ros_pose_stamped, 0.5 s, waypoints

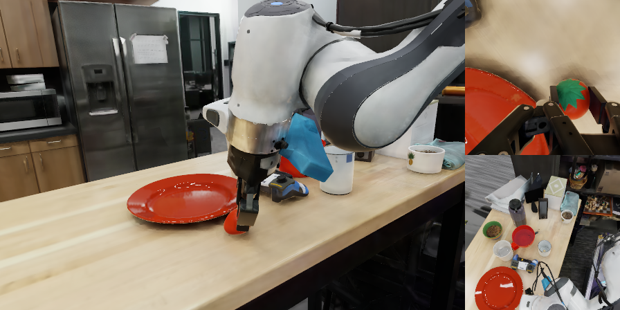R 419 332 32, 36 -9 -93, -74 59 -34, 37. Camera 22 621 288, 79 -54 -28, -58 -82 -5
pose: {position: {x: 0.4192, y: 0.3324, z: 0.0317}, orientation: {x: -0.438, y: 0.879, z: -0.123, w: 0.141}}
gripper: {position: 0.0371}

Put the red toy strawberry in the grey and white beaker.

pose: {position: {x: 0.4167, y: 0.3261, z: 0.0557}, orientation: {x: -0.436, y: 0.880, z: -0.122, w: 0.140}}
gripper: {position: 0.0000}
